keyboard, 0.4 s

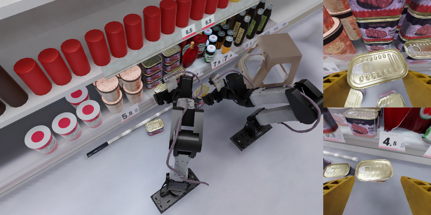R 247 914 656, -58 60 56, 68 -2 73, 93. L 17 864 621, -47 57 68, 83 3 56, 92. Camera 1060, 0 86 52, 100 0 0

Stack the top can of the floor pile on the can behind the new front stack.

R> r1 L> a1 x24
